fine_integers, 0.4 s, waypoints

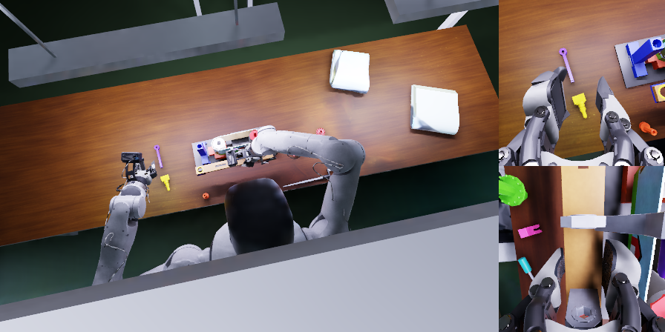R 395 -12 146, -2 46 -89, 100 2 -1, 39. L 420 371 294, 76 -15 -63, -19 -98 0, 29. Camera 63 16 1425, 23 -4 -97, -20 -98 -1
39529,-1167,14558,-19312,-19673,-4596,3922,42004,37063,29413,27500,-2698,13117,2898

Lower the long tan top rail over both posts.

47574,-1516,20112,-19225,-19527,-4922,2190,42006,37070,29409,27499,-2697,13099,2974
